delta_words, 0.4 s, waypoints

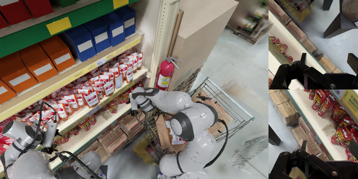R -49 1108 567, -66 75 1, -16 -15 98, 89. L -485 1017 267, 32 95 3, -3 4 -100, 89. Camera 1133, 1 82 57, 100 -1 0

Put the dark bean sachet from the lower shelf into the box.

R left 23 down 67 near 84 tipnear 4 ccw 12 tipright 17 L left 77 down 83 near 70 tipaway 1 ccw 30 tipright 11 open 1
